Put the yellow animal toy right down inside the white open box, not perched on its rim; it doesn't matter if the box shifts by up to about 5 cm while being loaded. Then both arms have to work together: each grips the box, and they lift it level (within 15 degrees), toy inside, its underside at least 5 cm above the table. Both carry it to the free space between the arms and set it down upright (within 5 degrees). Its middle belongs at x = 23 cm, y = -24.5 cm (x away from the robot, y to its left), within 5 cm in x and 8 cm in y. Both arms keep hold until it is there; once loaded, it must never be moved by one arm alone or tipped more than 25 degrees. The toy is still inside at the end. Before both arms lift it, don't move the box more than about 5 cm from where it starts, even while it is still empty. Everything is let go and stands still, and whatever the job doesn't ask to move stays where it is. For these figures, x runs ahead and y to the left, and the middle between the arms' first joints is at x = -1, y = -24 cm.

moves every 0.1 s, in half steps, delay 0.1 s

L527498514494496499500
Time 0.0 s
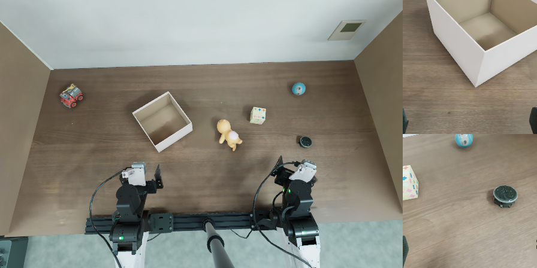C571 R586690288533544584592503462094 L449695284501550586600494502094

L555496526488492497500
L583490545479478497500
L582470558479456497500
L590456575483446494500
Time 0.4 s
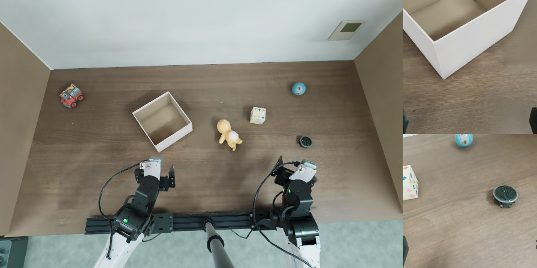C571 R586690288533544584592503462094 L467698287506566575600497494094

L598452582488444488500
L613450584491450483500
L623456579489456484500
L630460578487460483500
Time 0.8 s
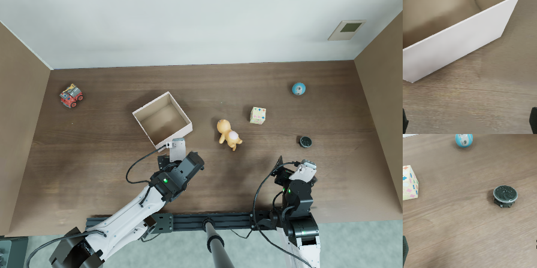C571 R586690288533544584592503462094 L485695299489577563599501516094

L636464577484464484500
L640468575483466482500
L648474572479468480500
L652484570477470479500
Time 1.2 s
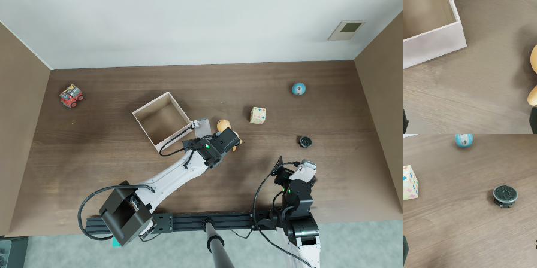C571 R586690288533544584592503462094 L506690311480585549595504532094

L653492568476470478500
L625512559477474479500
L599532553481478481500
L557530530488484486500
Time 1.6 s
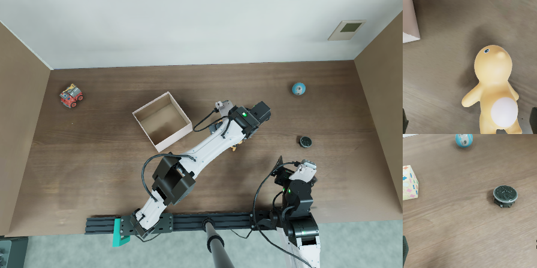C571 R586690288533544584592503462094 L526690322480592534590504543094

L533520515496490488500
L511504504498494492500
L506496506500494496500
L505496508
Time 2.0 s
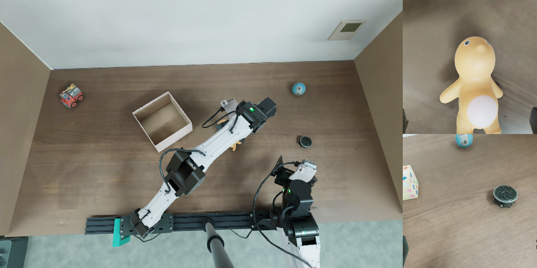C571 R586690288533544584592503462094 L530693323482593531589502545094

L505500508
L501508505
L499510502
L497504501
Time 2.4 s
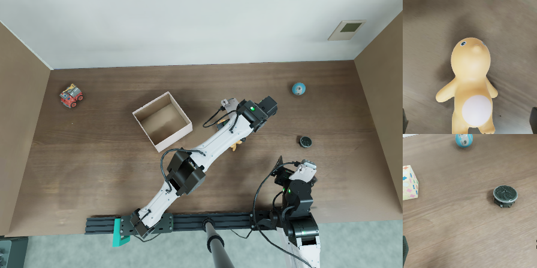C571 R586690288533544584592503462094 L531693323482593531588501547094

hold
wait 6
L497526505
L493554508501502498500
L482590510497502501494
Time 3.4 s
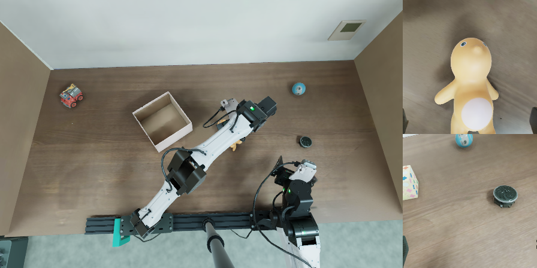C571 R586690288533544584592503462094 L531699325483593531588500548094

L474594512497504501494
L476580521
L477574523500506500500
L482556517499506502500
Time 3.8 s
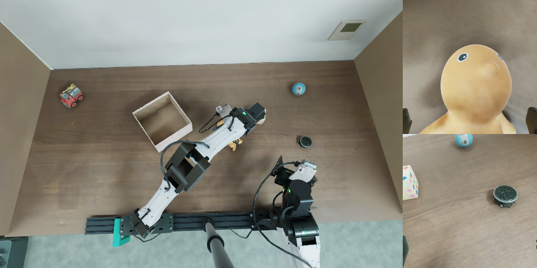C571 R586690288533544584592503462094 L527715329483594531587499549088

L485552510498506503500
L489544498497508505460
L491538492494508506460
L492530490494506506460
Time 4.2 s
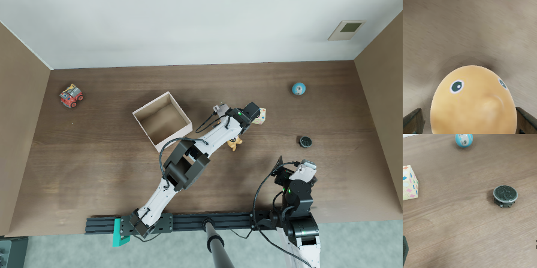C571 R586690288533544584592503462094 L527718331485593533588497548053

L490528489494506506460
L490526489494504506460
L490528489494504506460
L492524490494504506460
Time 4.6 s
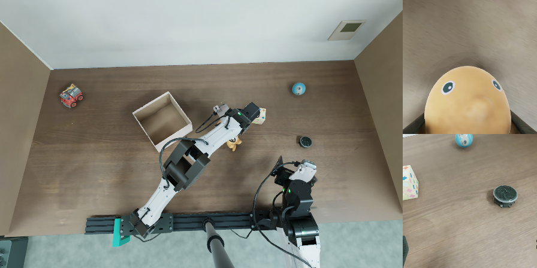C571 R586690288533544584592503462094 L527718331485593533588497548049

L492496490494504506490
L492468490494504506490
L495418497497506505490
L499376502499508502490
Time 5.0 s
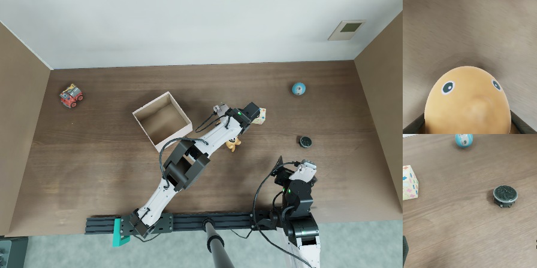C571 R586690288533544584592503462094 L523717328480594527589506546049

L502338527510508492490
L491328534512510488490
L452340537512510488490
L427348540514510488490
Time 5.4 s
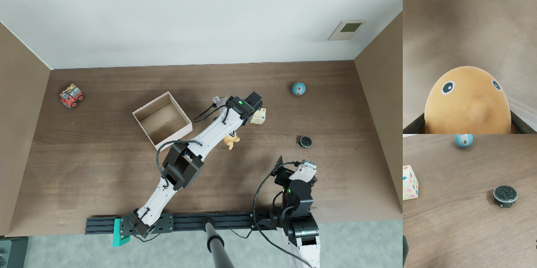C571 R586690288533544584592503462094 L520698331480594527591507542049

L394374537512512488490
L375392530512514491490
L366424525509516493490
L364446524508518495490
